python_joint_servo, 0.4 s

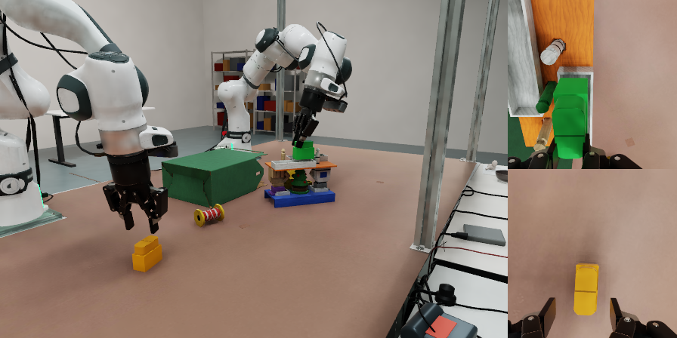R joints -33 14 36 -133 0 144 -105, 508 -467 93, -5 15 -99, 96 29 0, 59. L joints 2 45 -45 -78 11 112 -90, 574 93 204, -20 -27 -94, 79 -62 1, 26. Camera 1120 -907 397, -57 79 -24, 81 58 0
right.servo_j([-0.570, 0.253, 0.624, -2.326, 0.007, 2.505, -1.835])
right.gripper.move(0.059)
left.servo_j([0.029, 0.791, -0.788, -1.356, 0.187, 1.946, -1.577])
left.gripper.move(0.026)

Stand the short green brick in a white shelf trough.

right.gripper.move(0.060)
left.servo_j([0.020, 0.805, -0.781, -1.361, 0.193, 1.965, -1.579])
left.gripper.move(0.000)
